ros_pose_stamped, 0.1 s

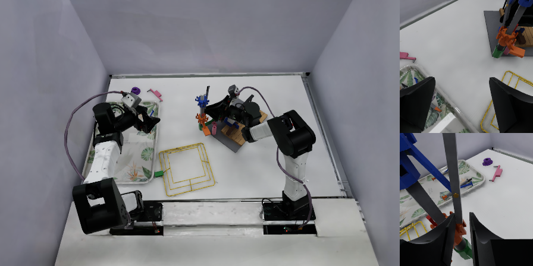R 410 16 163, 41 90 13, 89 -36 -29, 19. L 344 248 221, 70 -69 -19, -69 -72 6, 76. Camera -173 54 959, 50 0 -87, -1 -100 0
right_pose: {position: {x: 0.4099, y: 0.0163, z: 0.1629}, orientation: {x: -0.600, y: -0.272, z: -0.564, w: 0.497}}
right_gripper: {position: 0.0190}
left_pose: {position: {x: 0.3441, y: 0.2477, z: 0.2210}, orientation: {x: 0.723, y: -0.268, z: 0.581, w: 0.259}}
left_gripper: {position: 0.0760}

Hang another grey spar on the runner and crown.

right_pose: {position: {x: 0.3975, y: -0.0049, z: 0.2013}, orientation: {x: -0.586, y: -0.281, z: -0.571, w: 0.501}}
right_gripper: {position: 0.0189}
left_pose: {position: {x: 0.3583, y: 0.2514, z: 0.2038}, orientation: {x: 0.781, y: -0.204, z: 0.520, w: 0.279}}
left_gripper: {position: 0.0714}
